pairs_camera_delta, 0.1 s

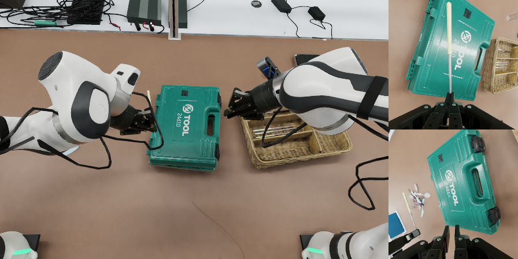R 105 -48 741, -63 28 72, 73 51 45, 13. L -126 -3 751, 52 26 82, 81 -44 -38, 3. Camera 903, 6 -45 -89

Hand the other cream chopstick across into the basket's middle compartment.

R: position x=-57 y=+6 z=-21 rotation rx=+4.5 ry=-9.4 rz=-6.3 grip=+1 | L: position x=+54 y=+21 z=-13 rotation rx=+3.2 ry=+7.8 rz=+3.0 grip=-3
